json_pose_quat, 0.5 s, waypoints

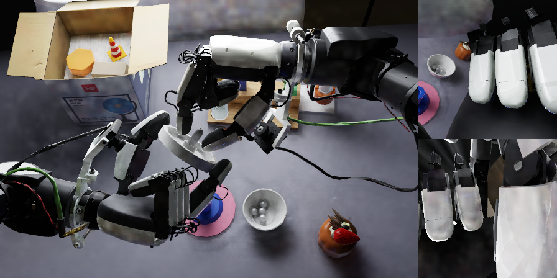R 402 50 226, -85 52 0, -49 -80 -34, 18, tips 40 93 67, 43 49 71, 22 73 5, 37 71 -9, 48 71 -25. L 393 56 216, 76 -59 -27, -63 -77 -11, 81, tips 40 -126 73, 41 -19 78, 22 -72 11, 34 -72 -3, 47 -70 -18. Camera 136 -7 712, 47 7 -88, 1 -100 -8
{"right": {"position": [0.402, 0.050, 0.226], "rotation": [0.305, -0.703, 0.070, 0.638], "gripper": 0.018, "thumb": [0.040, 0.093, 0.067], "index": [0.043, 0.049, 0.071], "middle": [0.022, 0.073, 0.005], "ring": [0.037, 0.071, -0.009], "little": [0.048, 0.071, -0.025]}, "left": {"position": [0.393, 0.056, 0.216], "rotation": [0.163, 0.739, -0.301, 0.580], "gripper": 0.081, "thumb": [0.040, -0.126, 0.073], "index": [0.041, -0.019, 0.078], "middle": [0.022, -0.072, 0.011], "ring": [0.034, -0.072, -0.003], "little": [0.047, -0.070, -0.018]}}

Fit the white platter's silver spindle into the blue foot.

{"right": {"position": [0.422, 0.030, 0.241], "rotation": [0.310, -0.705, 0.073, 0.633], "gripper": 0.025}, "left": {"gripper": 0.071}}
